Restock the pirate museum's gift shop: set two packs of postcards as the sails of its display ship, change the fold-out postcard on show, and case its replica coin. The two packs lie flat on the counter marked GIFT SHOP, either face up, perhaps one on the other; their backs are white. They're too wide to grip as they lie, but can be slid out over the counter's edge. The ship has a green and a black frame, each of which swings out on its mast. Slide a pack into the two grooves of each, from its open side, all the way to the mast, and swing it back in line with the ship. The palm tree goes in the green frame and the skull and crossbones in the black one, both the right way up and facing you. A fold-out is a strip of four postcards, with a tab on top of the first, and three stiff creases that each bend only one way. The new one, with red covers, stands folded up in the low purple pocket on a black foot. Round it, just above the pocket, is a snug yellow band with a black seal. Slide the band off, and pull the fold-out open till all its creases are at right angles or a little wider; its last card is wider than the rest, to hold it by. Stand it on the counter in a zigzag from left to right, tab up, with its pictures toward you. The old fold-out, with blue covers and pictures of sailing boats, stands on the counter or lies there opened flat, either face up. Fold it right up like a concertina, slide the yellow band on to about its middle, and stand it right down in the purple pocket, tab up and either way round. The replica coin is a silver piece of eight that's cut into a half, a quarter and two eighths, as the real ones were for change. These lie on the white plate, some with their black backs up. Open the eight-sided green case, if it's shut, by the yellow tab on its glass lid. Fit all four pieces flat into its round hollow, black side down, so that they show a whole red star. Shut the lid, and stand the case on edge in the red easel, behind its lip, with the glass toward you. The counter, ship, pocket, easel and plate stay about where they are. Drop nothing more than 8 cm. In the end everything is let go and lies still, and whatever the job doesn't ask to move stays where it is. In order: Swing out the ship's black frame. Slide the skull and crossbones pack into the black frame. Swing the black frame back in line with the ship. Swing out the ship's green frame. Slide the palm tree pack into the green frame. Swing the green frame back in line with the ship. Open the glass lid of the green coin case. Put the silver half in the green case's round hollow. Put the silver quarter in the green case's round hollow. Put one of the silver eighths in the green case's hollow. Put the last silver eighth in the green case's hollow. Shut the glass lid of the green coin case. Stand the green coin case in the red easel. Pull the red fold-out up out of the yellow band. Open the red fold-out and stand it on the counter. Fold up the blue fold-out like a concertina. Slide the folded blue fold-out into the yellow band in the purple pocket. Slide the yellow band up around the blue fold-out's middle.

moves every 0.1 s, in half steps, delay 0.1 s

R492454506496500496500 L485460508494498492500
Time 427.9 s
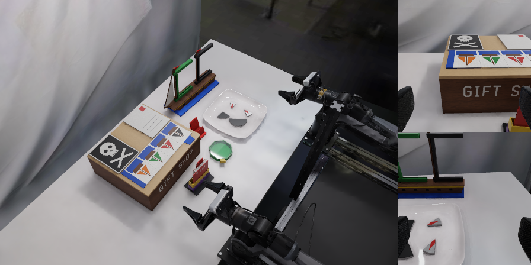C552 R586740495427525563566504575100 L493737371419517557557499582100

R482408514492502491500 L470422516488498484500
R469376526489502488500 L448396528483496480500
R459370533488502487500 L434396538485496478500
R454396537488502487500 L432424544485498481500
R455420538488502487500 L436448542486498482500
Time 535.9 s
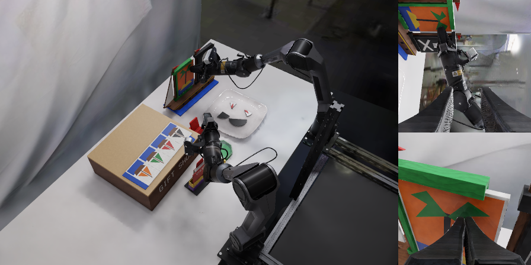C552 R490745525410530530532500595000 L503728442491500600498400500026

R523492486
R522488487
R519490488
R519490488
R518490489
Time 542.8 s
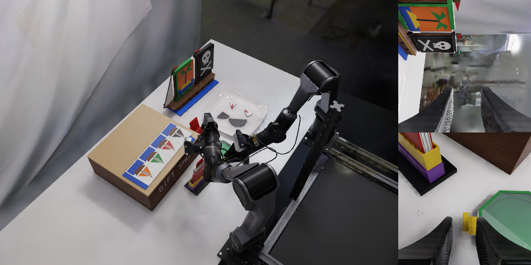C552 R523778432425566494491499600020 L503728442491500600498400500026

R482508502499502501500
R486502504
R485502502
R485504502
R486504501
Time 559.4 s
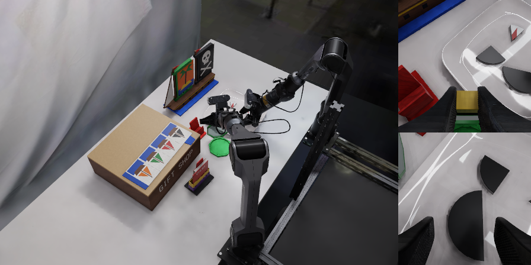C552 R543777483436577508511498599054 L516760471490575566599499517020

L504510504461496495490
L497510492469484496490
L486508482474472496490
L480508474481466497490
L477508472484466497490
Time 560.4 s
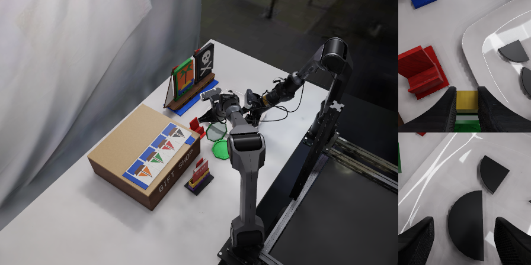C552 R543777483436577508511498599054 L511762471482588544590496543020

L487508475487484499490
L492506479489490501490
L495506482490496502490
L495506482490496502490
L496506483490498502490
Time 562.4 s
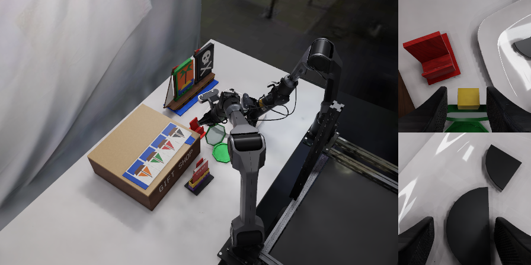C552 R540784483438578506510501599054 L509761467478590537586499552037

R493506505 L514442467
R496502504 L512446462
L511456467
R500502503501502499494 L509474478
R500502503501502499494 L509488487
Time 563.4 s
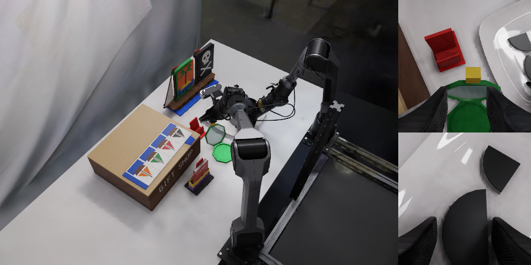C552 R539785484436577507511500599049 L510749461477590537586500552037

R501502501500500497481 L504498498
R503502500499500499491
R503500500499500499491
R501500499499500499491
hold
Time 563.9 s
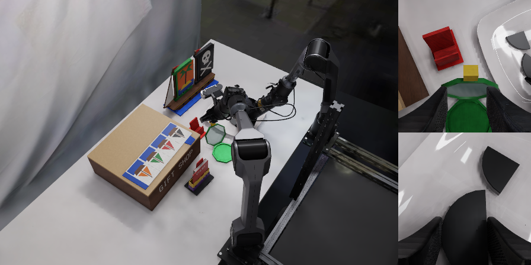C552 R539785484437577507511500599039 L511749461478590538586499551037

hold
hold
R504502498
hold
R503490500
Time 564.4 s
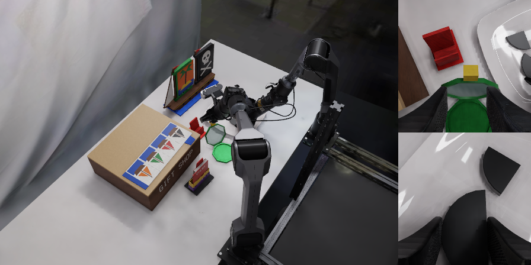C552 R539785484437577507511500599039 L511749461478590538586499551037

R503480500
R503474500
R496468502
R490464502502500507490
R486464501500500508490
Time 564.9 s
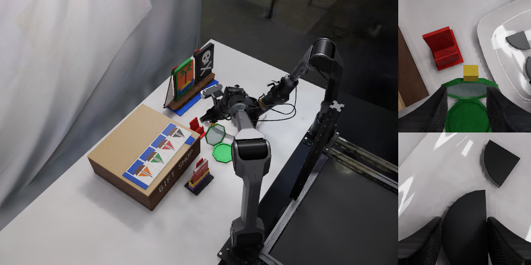C552 R541783484441580506511500599039 L511749461478590538586499551037

R485464502500500508490
R482464502499500510490
R482464502499500510490
R480470504501502511490
R482476505501502511490
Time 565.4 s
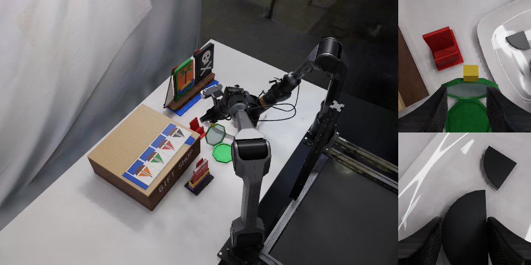C552 R542780483441580506510500600039 L511749461478590538586499551037

R480478504501502511490
R482478502499500510490
R482478502499500510490
R482478502499502510490
R483482504500500508490
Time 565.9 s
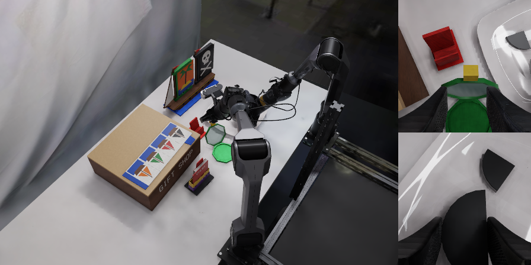C552 R541779484440580506510500599039 L511749461478590538586499551037

R487488502500500506490
R492492500
R496496499
hold
hold
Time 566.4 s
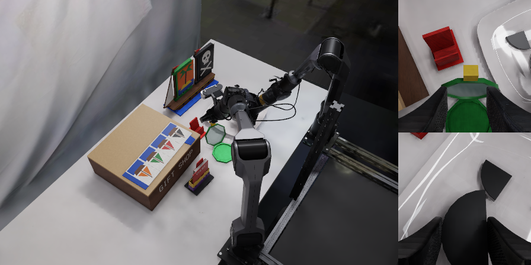C552 R540777484438578506510500599039 L511749461478590538586499551037

hold
R496476483496506504490 L504488493508500500500
R491450465493512507490 L506478484520502499500
R490436454491516508490 L509466484531502498500
R498460466493512502490 L507470495528500498500
R501460466489516501490 L508470497530500497500
R502454459483520501490 L509470490534500498500
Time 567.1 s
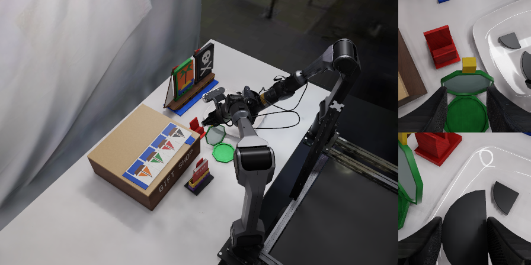C552 R537767478433574508517504599039 L513745456480586548587493549037

R502448456480522501490 L509468487535500497500
R500446457473526500490 L513464482542500495500
R501446460469532499490 L516462476549502493500
R499450459464532495490 L518464471553504491500
R499454459461530492490 L521466468555506490500
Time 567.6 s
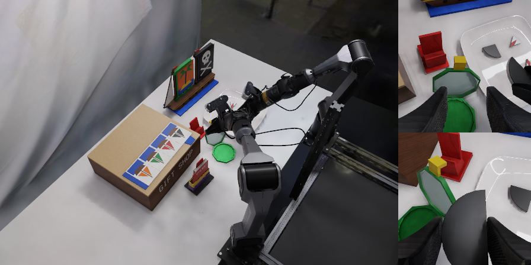C552 R536755469432573507533521592039 L516741450483572567586478545037

R499462459460526488490 L524468468555506487500
R500466457458522487490 L525470466554506484500
R502472456458518487490 L528472463553506480500
R502474453457514488490 L529472462551506479500
R502476453455510487490 L530470460551508479513
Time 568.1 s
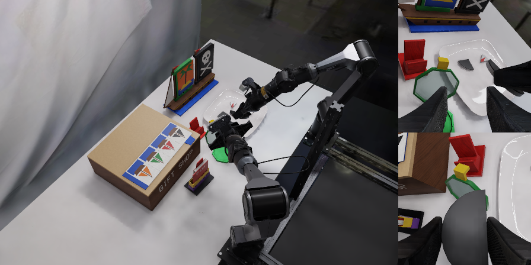C552 R534745462436577498551544574039 L521738440491547588584456532037

R500476452455508487490 L530470460550508477513
R500478455455506487490 L529468459548508473526
R499482456455506487490 L530466457547510475521
R498484458453504487490 L529464456545510473530
R496488459453504487490 L527464455544512472521
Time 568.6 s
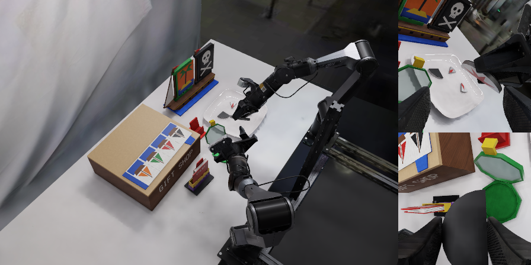C552 R533738453439576477558562552039 L526735430500519598576436512074

R498488460453502487490 L523464477537510474520
R496488462453502487490 L520468502530510478511
R496488462451502489490 L513480512518506486505
R495486463451502489490 L507488507511504491500
R497486465451502491490 L504494504505502494500
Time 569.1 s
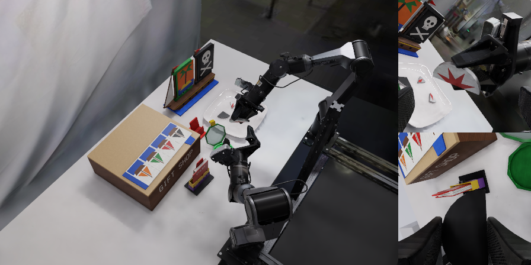C552 R531734447442568456564572526039 L530730427506499600568427495099

R497484465451500491490 L502496504
R497484465450500493490 L502498504
R499486465450500490490 L502498504
R503496473464498492490
R504498474467498492490
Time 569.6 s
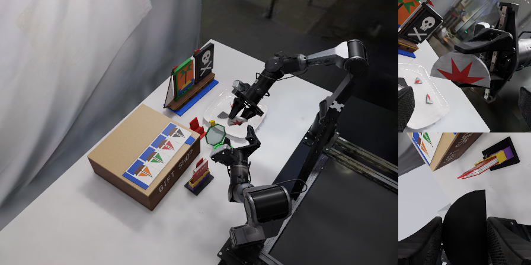C552 R528729442440553439567575499039 L530730427506498600567426494099

R503498476467498492490
R503498476467498492490
R505500480476496494490
R506500481478496494490
R506500481476498494490
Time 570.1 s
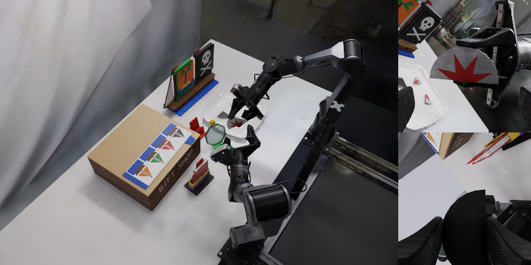C552 R527727439440543432568572485039 L530730427507497600566425494099

R505498480471498493490
R503498479471498493490
R505500483480496495490
R506504487487496496490
R508506488493494496490
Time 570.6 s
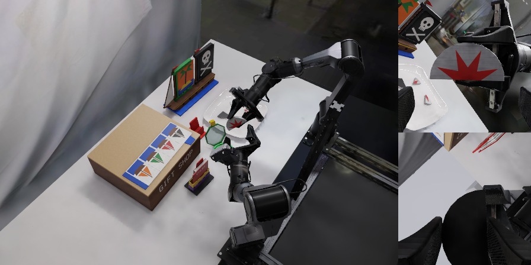C552 R527726437439534429569568474039 L530730427507497600566425493099

R509508490494494497490
R509508490494494497490
R509508490494494497490
R507506493497494497490
R504504496
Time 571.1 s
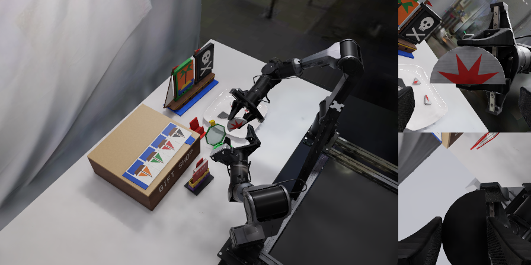C552 R528726436440533427570567474039 L530730427507497600566425493099

hold
hold
hold
hold
L500496508494502500500
L499492516492502500500
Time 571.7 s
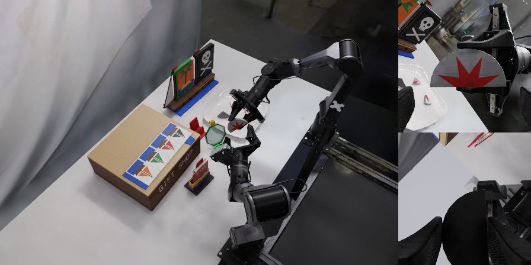C552 R528727436441533426570566474039 L530730428507497600566425493099

L500492518490504502500
L502498513492504503500
L503500511495502503500
L501500511
L498500514
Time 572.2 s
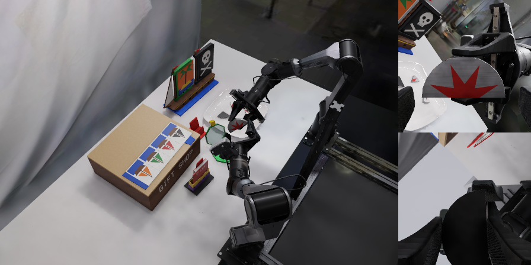C552 R528727436442533426571566474039 L530728431509501600565425495099

L498504514
L498508511
L496508507
L496506504496500502487
L497506503496500502487
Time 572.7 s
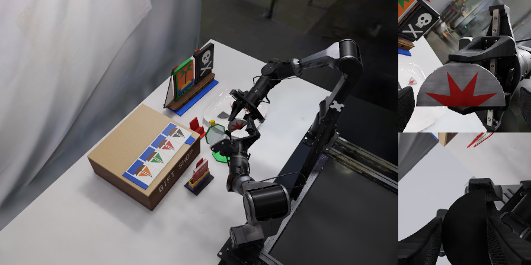C552 R528727436442533426571566474039 L530727433509500600565424494096

L497508500496500502493
L500506500
L500504500
L500504500
L500504500499500501482
L500504500499500501482
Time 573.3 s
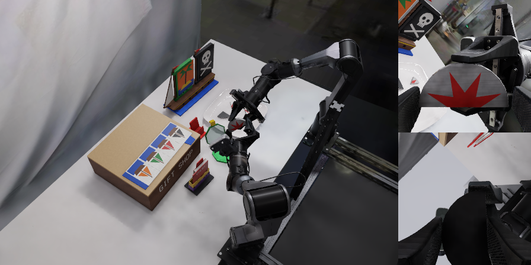C552 R528727436442533426571566474039 L530728434508502600565424496083

L501500499500500500489
L501500499500500500490
L501500499500500500490
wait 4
R499500501500502500514
R499500501500502500508
hold
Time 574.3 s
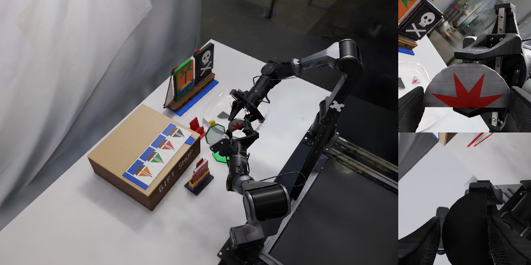C552 R528727436442533426571566474045 L530729434508502600565424496079

hold
hold
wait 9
R511500521501498501500 L497506489496498507490
R519498541503498503500 L493512478492496512490
R517506550516494512500 L489528488479494521490
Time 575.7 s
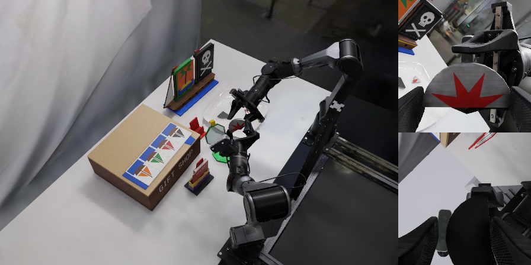C552 R528727438441533427570566473047 L530728433508503600567426497079

R513514546531490520500 L487544502470492527490
R511520539540486525500 L492534509476496521490
R506522538541486526500 L495514509489498512490
R502522537543484527500 L492514515487496512490
R501522538544484526500 L490524520477496523490
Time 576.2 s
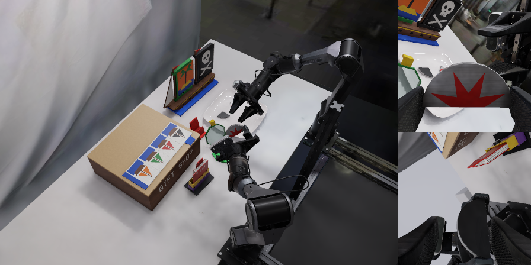C552 R530729447440539430562578490047 L528735432504519598576436509079

R498524541545484524500 L487538523466496526490
R497528543545484524500 L486548525460496526490
R495532544544482523500 L489554525457498524490
R494534546545482522500 L489558525456500522490
R494534546545480522500 L493558523454502521490
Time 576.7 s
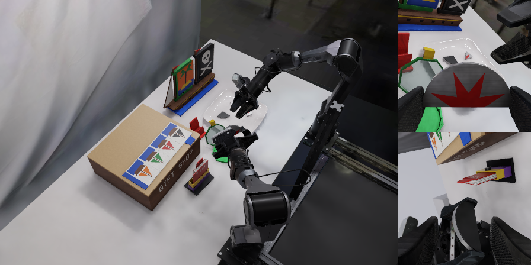C552 R530733453440547436547586520047 L526742436497541591587455523079

R496534547545480519500 L496558523456504519490
R496536547545478519500 L496556523454506518490
R494536548543478517500 L496556523454506515490
R494538548543476517500 L491558522453506514490
R496538550543476517500 L490558520453506514490
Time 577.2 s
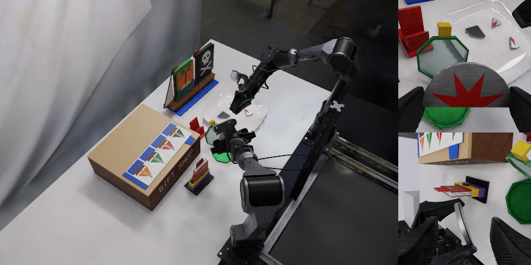C552 R529738461441556442530582549047 L524753440493566574592477530079

R497538548543474517500 L491562519451508513490
R497538548543472515500 L494562519451508510490
R496538550543472515500 L497564516449510506490
R496540550542470513500 L498566514449510503490
R497542551542470513504 L501570511450512499490
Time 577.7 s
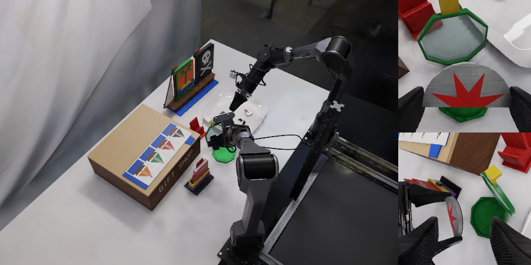C552 R529744469445565448510567573047 L522764445490587549596495529079

R497542551540468512500 L499574510450512496490
R499544550540468512500 L500576508450512493490
R499544550539466511500 L500578506451512491490
R499544550539466511500 L500554500466508493490
R497546551537464509500 L501530496481502494490
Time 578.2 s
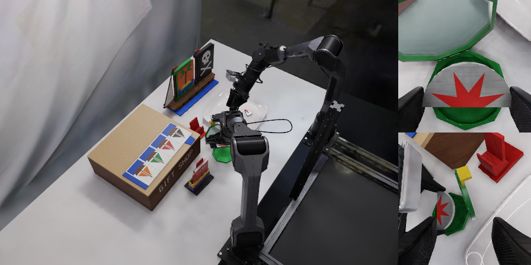C552 R528752477449572453487547587050 L522779448495598519598501519079

R499546550537464509500 L503510494493498496490
R499548550536462508500 L501504499
R499548550536462508500 L501504499
R499550550534460507500 L501504499
R500552548533460508500 L501504499
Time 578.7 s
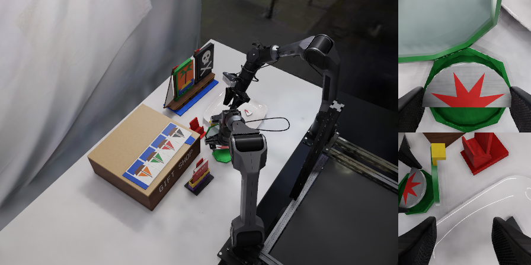C552 R528760484456579458462525589050 L522781448497599515598501518079

R500552548532460507500
R503550545530462505500
R501546541526466504500
R502540537521470503500
R501526525514480502500
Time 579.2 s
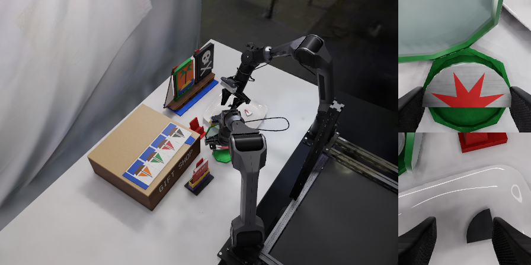C552 R528769491462584462439508579050 L522782448497599514598500518079

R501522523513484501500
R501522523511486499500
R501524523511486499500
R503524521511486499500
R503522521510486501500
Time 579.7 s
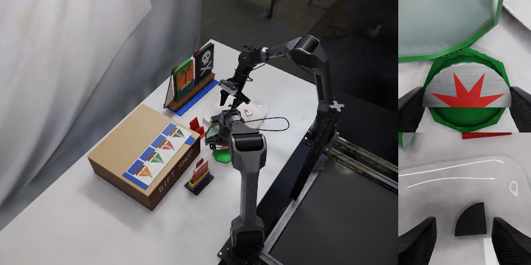C552 R528773494465586463431503572050 L522782448497599514598500518079

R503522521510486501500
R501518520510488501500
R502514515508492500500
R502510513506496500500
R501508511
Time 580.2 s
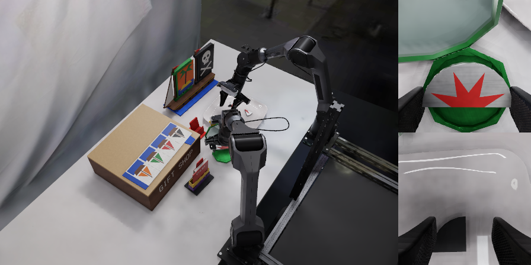C552 R528775495467587465426499568050 L522782448497599514598500518079

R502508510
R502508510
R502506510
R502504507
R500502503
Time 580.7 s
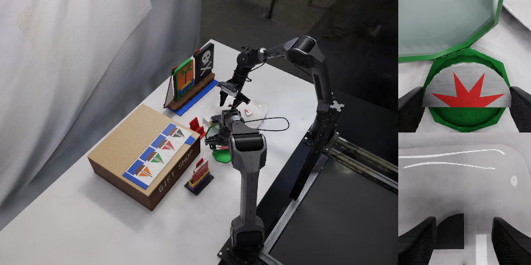C552 R528776496467588465426499567050 L522782448497599514598500518079

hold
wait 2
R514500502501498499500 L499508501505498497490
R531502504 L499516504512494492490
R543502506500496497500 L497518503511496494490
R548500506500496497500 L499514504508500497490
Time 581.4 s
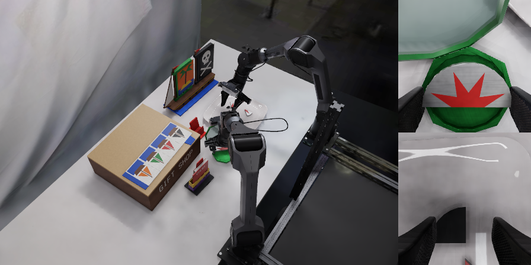C552 R531777497468588466425499566050 L522783448499599516598497521079

R533494502 L500508506506502500490
R520494496 L499510504
R509492492 L499510501
R507492493 L500508500
R507492493 L500506500
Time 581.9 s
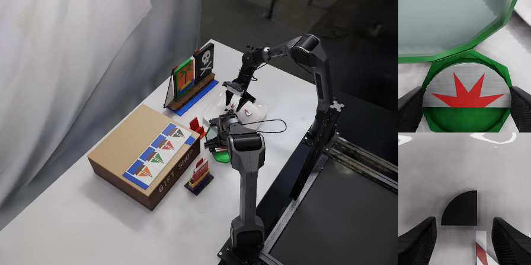C552 R535778499469589466424499565050 L522785448500598518597496522079

R507494493
R505494494 L501504501503502500514
R504496496 L499504501503502500507
R503498497 L499502501
hold
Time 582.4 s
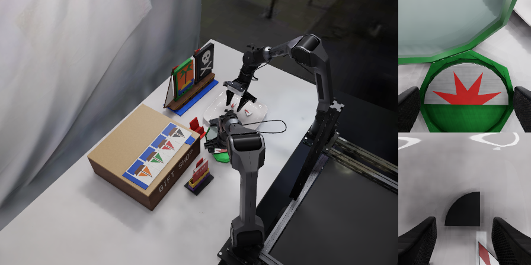C552 R536777498469589465424499565050 L522785448501598519598495522087

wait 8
L501492499
L501484499
L501476499
L501470499
L501470499
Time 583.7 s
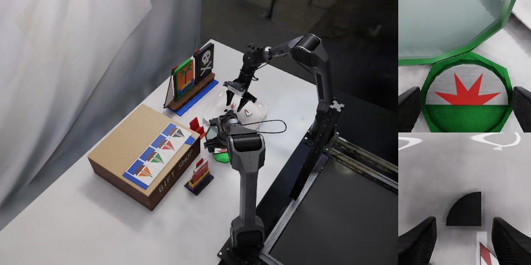C552 R536777498469589465424499565050 L522784449500598520598495521086

L500470500
L499470501
L499470501
L500470503
L499476501
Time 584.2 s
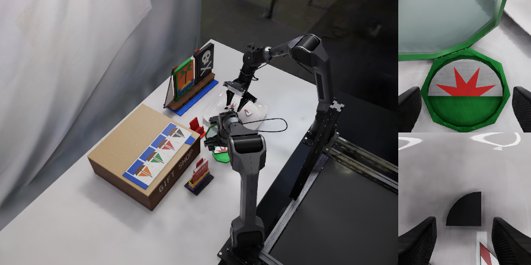C552 R536777498469589465424499565050 L522781448501598519598495521086

L499482501
L499486501
L499486501
L499486501
L499488501
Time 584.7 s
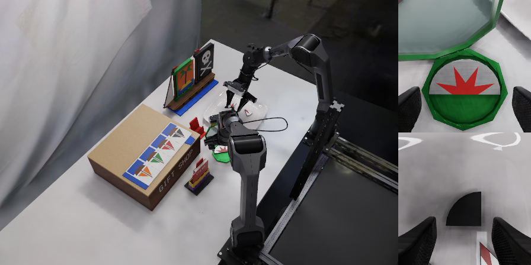C552 R536777498469589465424499565050 L522779448501598519598495521086

L499494501
hold
hold
hold
hold
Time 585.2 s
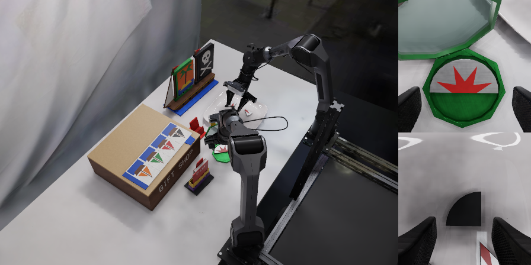C552 R536777498470589465424499565050 L522778448501598519598495521086

R494516495500502500500
R491530489500506500500
R488532489500506500500
R488532489499506499500
R488532492
R491534495
R494532497
